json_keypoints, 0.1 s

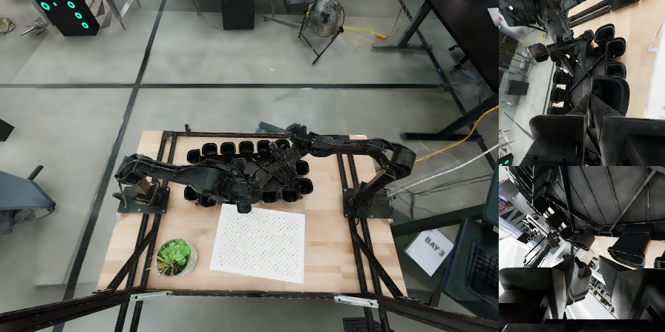R 101 -54 159, -37 79 -49, -52 -61 -59, 36. L 19 21 227, 48 -45 -75, -87 -13 -48, 4. Camera -257 21 941, 43 1 -90, 2 -100 0
{"right": {"points": [145.1, -148.8, 217.5, 115.2, -37.0, 175.4, 86.1, -71.2, 142.3]}, "left": {"points": [-38.6, 74.9, 317.0, 8.8, 19.6, 220.9, 29.4, 22.8, 232.1]}}

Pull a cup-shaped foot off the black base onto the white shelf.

{"right": {"points": [147.5, -161.1, 227.6, 111.6, -43.8, 215.6, 85.3, -69.7, 173.0]}, "left": {"points": [-62.5, 78.6, 311.9, 7.4, 17.6, 235.1, 22.1, 21.5, 248.0]}}
